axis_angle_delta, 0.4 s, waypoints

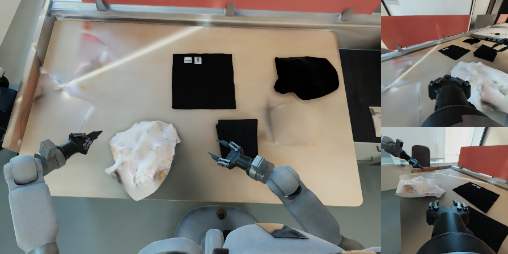R 372 113 137, 50 72 -49, 83 -56 3, 57. L 410 565 157, 66 -49 -57, -62 -78 -4, 0. Camera 116 206 1092, 33 0 -94, 4 -100 1

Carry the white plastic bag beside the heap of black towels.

right position: -1.6 9.5 -5.4; rotation: -0.19 0.20 0.96 18.7; gripper: 5.7
left position: -5.8 5.8 -7.6; rotation: 0.28 0.53 -0.80 13.3
